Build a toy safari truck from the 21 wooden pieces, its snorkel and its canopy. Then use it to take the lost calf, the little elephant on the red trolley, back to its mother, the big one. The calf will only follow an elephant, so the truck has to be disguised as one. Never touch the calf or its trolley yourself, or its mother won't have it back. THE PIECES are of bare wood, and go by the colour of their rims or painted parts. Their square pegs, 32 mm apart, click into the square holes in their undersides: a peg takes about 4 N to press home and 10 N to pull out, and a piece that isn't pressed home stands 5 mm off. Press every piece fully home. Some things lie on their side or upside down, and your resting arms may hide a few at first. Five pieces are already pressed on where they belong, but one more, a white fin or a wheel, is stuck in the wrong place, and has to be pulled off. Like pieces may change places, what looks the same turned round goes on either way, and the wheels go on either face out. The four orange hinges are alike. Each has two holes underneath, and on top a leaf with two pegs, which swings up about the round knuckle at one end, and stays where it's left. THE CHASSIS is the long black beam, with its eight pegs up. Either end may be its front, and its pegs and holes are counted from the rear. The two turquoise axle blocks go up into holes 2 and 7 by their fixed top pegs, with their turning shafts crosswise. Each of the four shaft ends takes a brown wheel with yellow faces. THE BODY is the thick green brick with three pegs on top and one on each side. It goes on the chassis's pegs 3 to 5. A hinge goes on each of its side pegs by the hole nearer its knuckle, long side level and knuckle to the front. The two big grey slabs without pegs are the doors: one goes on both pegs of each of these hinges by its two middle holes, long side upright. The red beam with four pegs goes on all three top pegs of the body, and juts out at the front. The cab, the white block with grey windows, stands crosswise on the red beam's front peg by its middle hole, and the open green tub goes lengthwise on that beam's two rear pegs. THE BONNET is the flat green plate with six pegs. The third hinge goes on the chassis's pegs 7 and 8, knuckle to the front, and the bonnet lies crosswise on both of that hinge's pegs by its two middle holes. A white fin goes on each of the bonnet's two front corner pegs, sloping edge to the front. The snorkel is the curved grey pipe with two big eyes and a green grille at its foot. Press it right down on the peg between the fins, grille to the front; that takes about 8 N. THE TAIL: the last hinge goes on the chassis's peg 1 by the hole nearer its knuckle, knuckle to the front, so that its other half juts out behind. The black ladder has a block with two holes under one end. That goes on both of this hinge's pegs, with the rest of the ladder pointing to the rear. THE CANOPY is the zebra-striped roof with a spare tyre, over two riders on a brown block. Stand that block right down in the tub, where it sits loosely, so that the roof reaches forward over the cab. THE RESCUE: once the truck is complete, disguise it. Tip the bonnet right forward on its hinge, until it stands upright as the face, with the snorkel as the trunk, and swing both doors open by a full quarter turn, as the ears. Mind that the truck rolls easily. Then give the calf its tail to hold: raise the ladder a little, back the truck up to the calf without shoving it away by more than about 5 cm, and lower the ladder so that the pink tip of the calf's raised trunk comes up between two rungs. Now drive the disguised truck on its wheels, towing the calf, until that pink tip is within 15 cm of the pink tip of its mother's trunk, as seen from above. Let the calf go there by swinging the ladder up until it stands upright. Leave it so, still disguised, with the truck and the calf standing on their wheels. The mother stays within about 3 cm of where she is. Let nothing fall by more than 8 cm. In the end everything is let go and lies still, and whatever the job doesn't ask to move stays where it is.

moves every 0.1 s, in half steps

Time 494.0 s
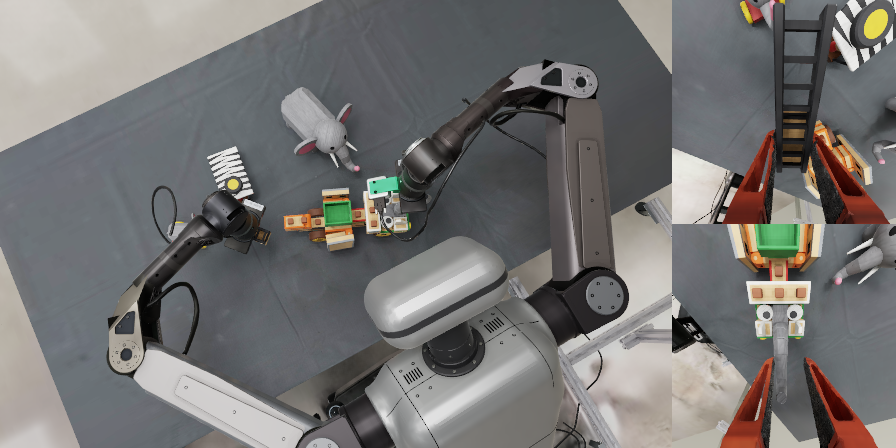C578 R539765323496600504492496600031 L455783305505600505536494593031

L519494510501496503490
L522494510501492503490
L526494511499492502490
L529494513499494502490
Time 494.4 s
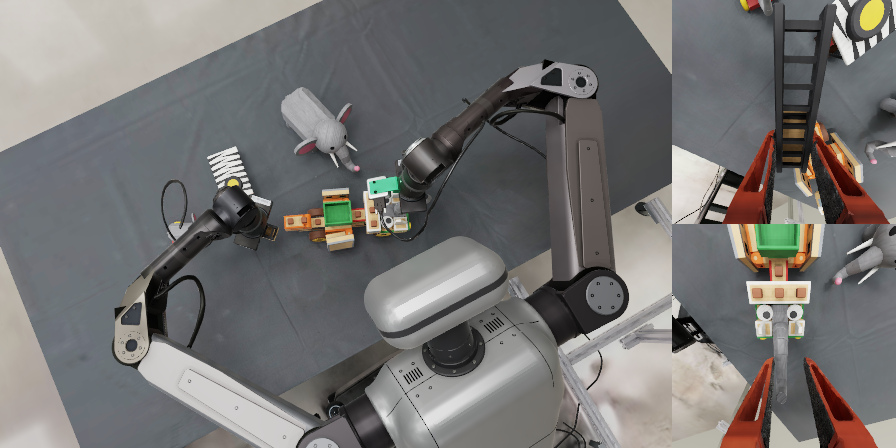C578 R539765323496600504492496600031 L460783307505600505530494595031

L528494515499492502490
L526492514499492502490
L523492512501494503490
L522494514501492503490
